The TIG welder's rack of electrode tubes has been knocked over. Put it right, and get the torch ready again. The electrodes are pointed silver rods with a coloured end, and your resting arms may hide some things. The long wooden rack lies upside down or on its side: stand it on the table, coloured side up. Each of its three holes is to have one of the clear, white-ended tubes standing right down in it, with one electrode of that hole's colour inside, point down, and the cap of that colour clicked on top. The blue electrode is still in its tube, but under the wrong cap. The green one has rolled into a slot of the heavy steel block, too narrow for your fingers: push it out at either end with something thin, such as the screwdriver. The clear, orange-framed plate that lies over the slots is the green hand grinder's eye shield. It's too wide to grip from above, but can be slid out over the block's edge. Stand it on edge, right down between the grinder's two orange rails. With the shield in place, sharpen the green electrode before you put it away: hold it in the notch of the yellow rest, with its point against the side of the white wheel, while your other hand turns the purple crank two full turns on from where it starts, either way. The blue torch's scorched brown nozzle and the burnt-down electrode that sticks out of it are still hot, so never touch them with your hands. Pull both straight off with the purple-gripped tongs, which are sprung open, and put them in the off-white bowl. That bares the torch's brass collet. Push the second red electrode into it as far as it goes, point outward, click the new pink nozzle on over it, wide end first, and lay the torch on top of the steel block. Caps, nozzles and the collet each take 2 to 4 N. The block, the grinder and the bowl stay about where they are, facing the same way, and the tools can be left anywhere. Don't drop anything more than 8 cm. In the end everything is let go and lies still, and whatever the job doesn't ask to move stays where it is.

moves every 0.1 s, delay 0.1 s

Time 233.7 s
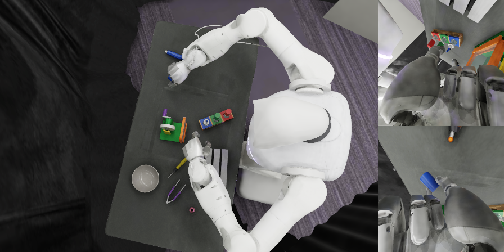C578 R482836381466593517581520555026e567740406 L512816301530583547419497558035e548752195

R529483463475517495490 L475491459
R529483463475517494490 L480493468
R529483463474517494490 L484494474
R529484463474517494490e527511514 L489496481
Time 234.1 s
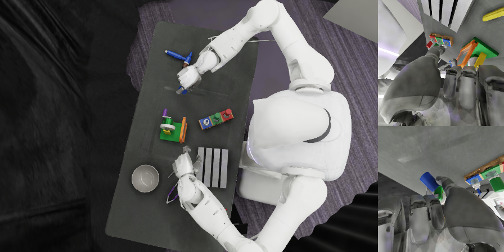C578 R495828363476596486594527522026e579740414 L502812285530583547419497558035e553749190

R529484462474517494490e525513512 L493497488
R530485462474517494490 L496498494
R530484462475517494490
R528485464476516494490
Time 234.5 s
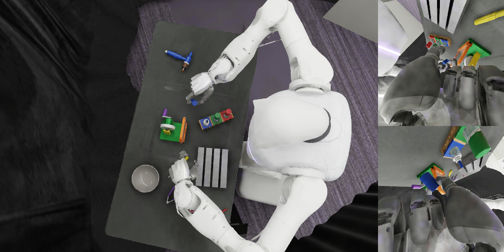C578 R508820345476586455597519486026e588744418 L499811280530583547419497558035e555749189

R526486466477515495490
R522489471481513496490
R519492476484511496490
R513501483489507497490
